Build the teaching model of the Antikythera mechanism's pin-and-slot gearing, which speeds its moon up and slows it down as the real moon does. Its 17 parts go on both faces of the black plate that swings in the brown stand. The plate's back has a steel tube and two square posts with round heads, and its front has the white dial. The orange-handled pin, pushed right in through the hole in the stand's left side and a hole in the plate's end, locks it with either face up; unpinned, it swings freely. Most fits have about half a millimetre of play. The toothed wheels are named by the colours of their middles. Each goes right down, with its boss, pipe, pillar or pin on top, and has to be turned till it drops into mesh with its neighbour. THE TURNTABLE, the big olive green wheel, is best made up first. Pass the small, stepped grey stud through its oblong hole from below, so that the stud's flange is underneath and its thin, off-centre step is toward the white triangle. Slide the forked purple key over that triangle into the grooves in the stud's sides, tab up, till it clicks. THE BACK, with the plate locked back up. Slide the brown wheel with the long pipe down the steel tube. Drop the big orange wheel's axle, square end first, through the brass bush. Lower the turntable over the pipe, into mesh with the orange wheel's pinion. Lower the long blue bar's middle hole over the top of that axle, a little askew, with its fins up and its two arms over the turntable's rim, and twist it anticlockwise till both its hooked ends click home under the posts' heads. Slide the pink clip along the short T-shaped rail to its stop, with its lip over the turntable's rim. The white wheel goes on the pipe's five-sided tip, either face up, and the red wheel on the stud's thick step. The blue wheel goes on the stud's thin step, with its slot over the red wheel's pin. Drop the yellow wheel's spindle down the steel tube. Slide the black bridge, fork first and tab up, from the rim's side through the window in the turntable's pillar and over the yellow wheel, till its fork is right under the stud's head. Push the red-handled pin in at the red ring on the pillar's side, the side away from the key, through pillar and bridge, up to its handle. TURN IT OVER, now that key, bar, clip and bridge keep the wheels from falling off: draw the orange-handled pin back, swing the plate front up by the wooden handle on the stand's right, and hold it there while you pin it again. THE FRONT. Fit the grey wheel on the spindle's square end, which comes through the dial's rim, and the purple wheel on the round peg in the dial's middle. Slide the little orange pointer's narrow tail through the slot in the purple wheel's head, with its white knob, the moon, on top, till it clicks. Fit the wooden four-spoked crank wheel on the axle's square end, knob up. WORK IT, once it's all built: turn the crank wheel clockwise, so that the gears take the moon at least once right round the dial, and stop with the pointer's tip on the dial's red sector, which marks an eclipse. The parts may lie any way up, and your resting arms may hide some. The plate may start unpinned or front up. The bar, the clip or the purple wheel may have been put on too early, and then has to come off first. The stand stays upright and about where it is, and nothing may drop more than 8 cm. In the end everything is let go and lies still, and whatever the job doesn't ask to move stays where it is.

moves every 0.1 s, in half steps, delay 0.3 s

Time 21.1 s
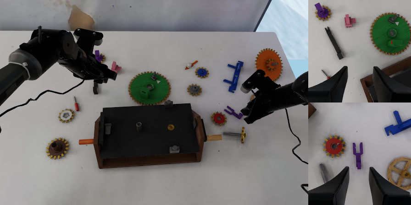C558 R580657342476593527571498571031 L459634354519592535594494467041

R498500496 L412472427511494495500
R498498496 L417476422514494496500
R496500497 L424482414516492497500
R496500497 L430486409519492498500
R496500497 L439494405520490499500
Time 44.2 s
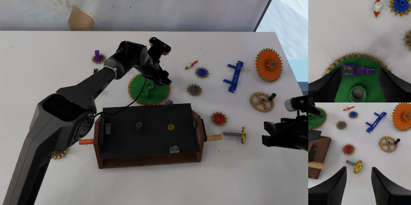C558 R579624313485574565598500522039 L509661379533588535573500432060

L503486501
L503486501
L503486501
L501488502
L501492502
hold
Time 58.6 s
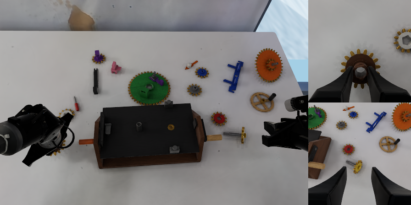C558 R579624313485574565598501522039 L429659312471594517552501586024

hold
L531466523508516498490
L559434545517532494490
L584412555521544492490
L596408552521550492490
L607416542516554497490
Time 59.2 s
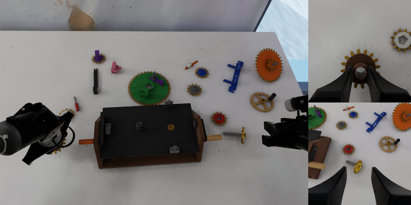C558 R579624313485574565598501522039 L435652316474593525560495580024

L612420535513558498490
L620428525507562501490
L628434517505564502490
L633452505501566506490
L636468497496568511490
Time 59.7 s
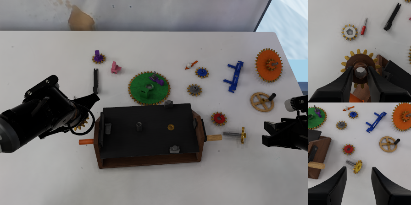C558 R579624313485574565598501522039 L454636325489590541583486554024

L631490491493564512490
L621504484492558515490
L604526481488550517490
L591542481486544518490
L560552487490530511490
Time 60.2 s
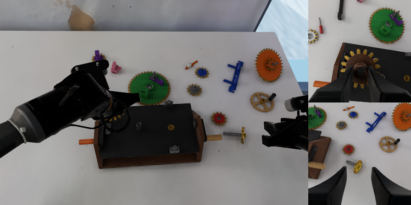C558 R579624313485574565598501522039 L481629324503591541599492512024

L536554492493518508490
L521542497497508504490
L515534499
L511524499
L509516500
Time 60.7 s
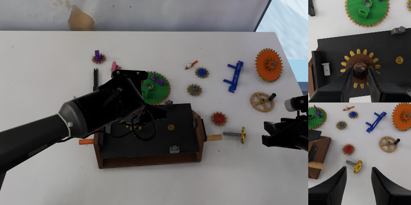C558 R579624313485574565598501522039 L492637322502594533600501493024

L507510501
L507510501
L507510501
L507510501
L504508500
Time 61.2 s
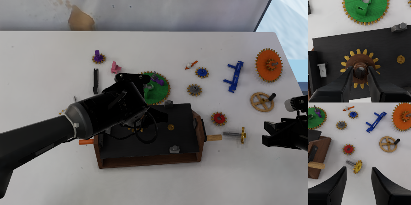C558 R579624313485574565598501522039 L493638322502594533600501492024

L501504502
hold
hold
hold
hold
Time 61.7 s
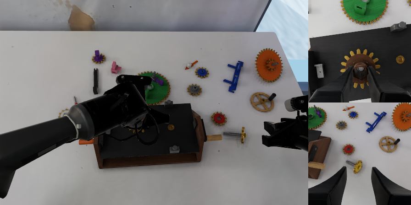C558 R579624313485574565598501522039 L493640322503594533600500492024

hold
L500506496496500502490
L501510493
L501514493
L499514494
L501514497
L501514497
L499510498
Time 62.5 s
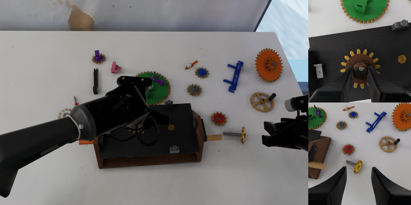C558 R579624313485574565598501522039 L493641321502595533600501491024

L499506498
hold
hold
hold
L498510501
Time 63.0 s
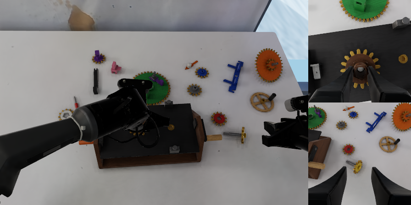C558 R579624313485574565598501522039 L494643321502595532600501492024

L500520500
L500518500
L498518501
L500516500
L500516500
L501518502
L501518502
